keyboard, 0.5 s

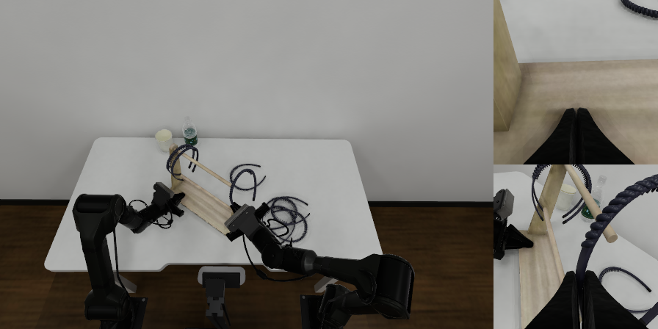R -18 753 363, -50 36 79, 76 -25 60, 5. L -239 961 514, 53 45 71, 80 0 -60, 0. Camera 982, 2 82 57, 100 -2 0

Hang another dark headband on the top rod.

R> a33 r3 w1 i1 e3 j3 x5
